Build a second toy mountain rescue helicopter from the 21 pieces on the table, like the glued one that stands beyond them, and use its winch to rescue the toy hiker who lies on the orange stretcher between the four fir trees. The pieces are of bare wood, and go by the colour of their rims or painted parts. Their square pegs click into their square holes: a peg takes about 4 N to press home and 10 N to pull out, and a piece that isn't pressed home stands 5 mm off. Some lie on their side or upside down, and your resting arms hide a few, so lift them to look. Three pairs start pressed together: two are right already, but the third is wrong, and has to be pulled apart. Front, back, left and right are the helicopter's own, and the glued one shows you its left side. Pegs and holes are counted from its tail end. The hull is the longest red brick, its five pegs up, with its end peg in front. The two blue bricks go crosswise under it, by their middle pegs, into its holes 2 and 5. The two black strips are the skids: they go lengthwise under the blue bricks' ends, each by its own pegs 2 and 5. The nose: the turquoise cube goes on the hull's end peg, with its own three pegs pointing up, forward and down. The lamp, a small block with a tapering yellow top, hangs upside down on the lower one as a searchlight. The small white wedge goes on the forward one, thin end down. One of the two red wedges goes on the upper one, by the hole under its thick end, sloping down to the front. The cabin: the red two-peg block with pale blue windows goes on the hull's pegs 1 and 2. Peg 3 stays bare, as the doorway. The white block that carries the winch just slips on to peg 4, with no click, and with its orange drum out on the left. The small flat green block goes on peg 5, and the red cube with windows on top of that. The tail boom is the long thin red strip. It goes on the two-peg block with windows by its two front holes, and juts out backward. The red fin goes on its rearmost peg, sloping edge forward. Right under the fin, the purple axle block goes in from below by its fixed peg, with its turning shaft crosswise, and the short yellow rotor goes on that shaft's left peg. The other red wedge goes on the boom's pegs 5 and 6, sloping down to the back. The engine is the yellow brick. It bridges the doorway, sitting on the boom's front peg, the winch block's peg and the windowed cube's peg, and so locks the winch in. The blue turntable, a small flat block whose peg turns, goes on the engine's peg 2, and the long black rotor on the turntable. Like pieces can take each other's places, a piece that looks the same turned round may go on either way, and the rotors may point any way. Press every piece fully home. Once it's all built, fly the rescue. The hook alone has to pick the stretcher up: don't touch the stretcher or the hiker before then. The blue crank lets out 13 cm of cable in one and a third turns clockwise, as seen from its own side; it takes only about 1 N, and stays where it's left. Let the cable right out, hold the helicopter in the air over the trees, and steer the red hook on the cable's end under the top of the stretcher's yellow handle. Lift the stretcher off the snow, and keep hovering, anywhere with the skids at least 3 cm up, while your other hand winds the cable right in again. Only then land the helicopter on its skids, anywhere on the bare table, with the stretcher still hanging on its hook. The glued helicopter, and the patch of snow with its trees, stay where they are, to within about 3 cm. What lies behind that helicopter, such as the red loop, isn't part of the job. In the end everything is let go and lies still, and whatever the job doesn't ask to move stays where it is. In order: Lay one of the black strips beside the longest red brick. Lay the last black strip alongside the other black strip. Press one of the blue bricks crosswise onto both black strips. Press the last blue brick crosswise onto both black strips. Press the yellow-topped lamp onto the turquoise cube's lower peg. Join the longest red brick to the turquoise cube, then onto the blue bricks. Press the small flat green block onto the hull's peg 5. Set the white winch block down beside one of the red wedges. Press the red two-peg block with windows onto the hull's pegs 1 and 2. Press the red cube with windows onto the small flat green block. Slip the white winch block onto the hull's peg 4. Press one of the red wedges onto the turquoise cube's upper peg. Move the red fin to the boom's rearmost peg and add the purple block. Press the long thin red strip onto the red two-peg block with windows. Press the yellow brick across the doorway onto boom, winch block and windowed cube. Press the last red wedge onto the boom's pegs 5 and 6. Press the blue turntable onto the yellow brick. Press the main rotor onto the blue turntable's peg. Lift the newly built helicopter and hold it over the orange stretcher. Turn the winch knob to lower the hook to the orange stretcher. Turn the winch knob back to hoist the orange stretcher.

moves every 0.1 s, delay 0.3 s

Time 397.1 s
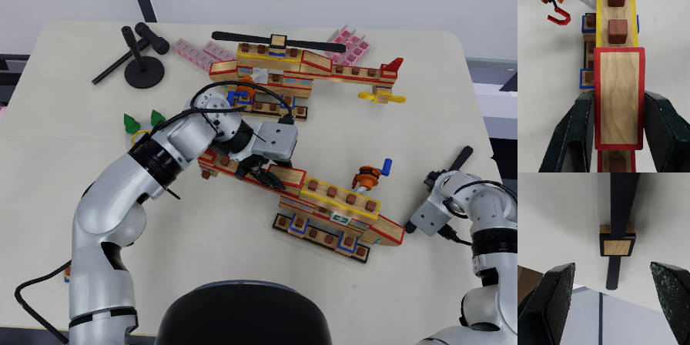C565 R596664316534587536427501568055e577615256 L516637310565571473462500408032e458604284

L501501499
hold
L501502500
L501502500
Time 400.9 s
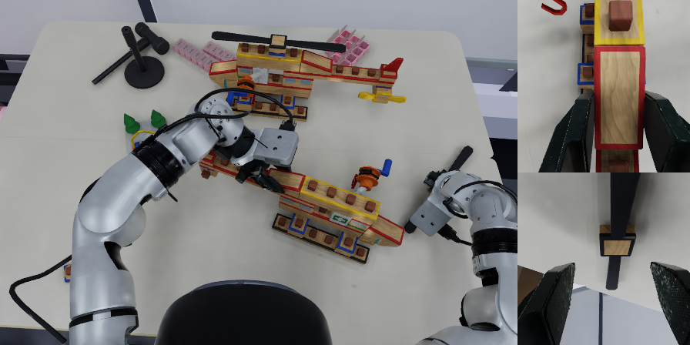C565 R596664316534587536427501568055e577615256 L515641310564572473461500408032e458604284

L503497499499499497490
L503497500
L503497499
L502497500
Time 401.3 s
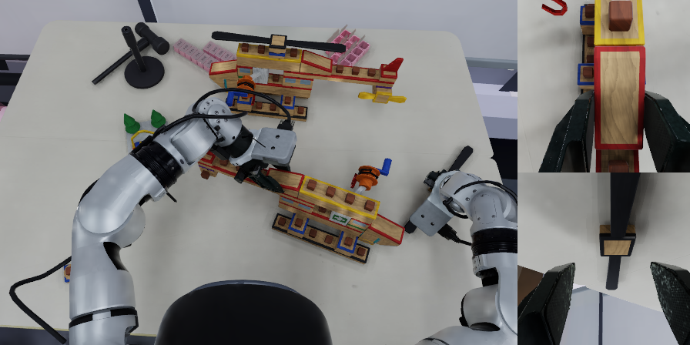C565 R596664316534587536427501568055e577615256 L515641310565571473462500408032e458605284

L502497500
L502497500
L501497500
L501498500
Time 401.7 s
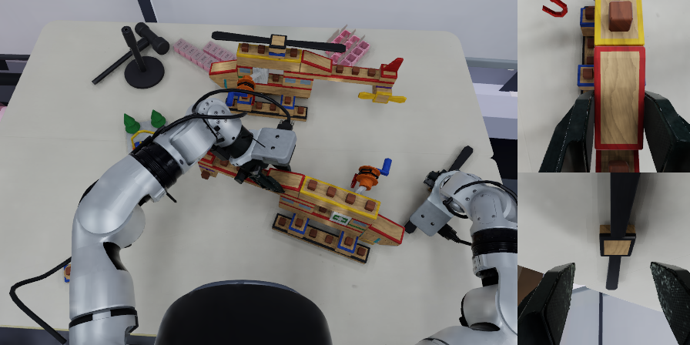C565 R596664316534587536427501568055e577615256 L516641310565571473462500407031e458605284

L501498500
L501498500
L501498500
L501498500500501500519
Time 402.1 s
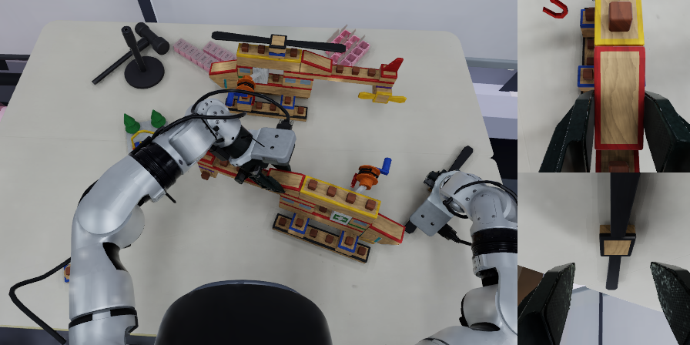C565 R596664316534587536427501568055e577615256 L516641310566570473463500407031e458605284

L501498500500501500519
L501499501501500500517
L498504501
L498504500
L498504500
L498504500
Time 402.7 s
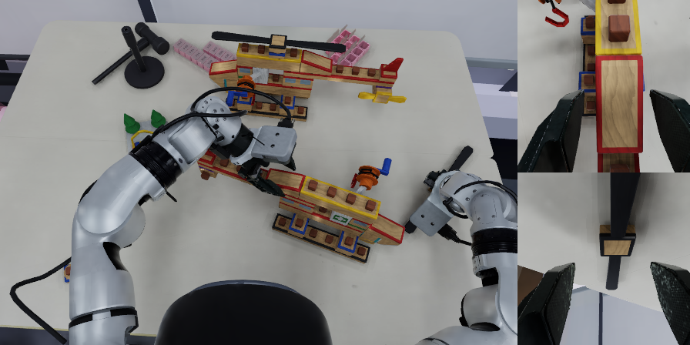C565 R596664316534587536427501568055e577615256 L516639310568568472462500408049e458605284

L498497501
L498489501
L495480501499500500500
L493473500499500498500
